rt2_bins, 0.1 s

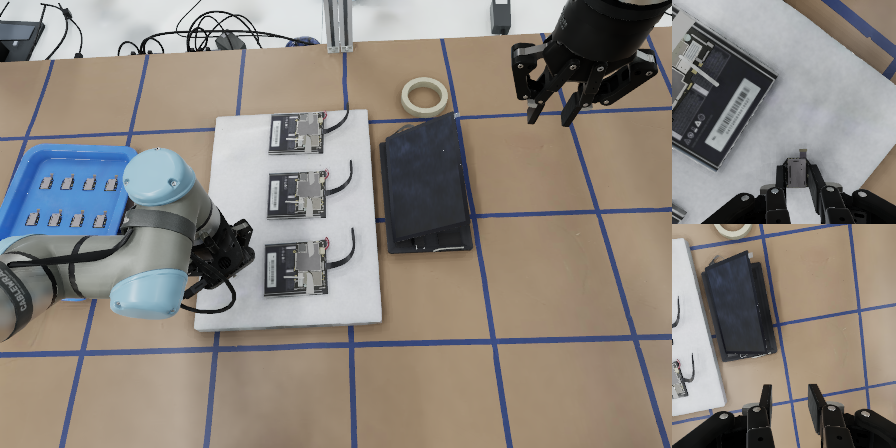R 512 -250 358, 0 -2 -100, -17 -99 2, 34. L 459 216 35, 0 0 -100, -59 80 0, 24. Camera 188 -11 778, 42 4 -91, -2 -100 -5

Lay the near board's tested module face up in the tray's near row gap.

0 128 128 128 128 128 128 155 128 128 129 128 128 128 255
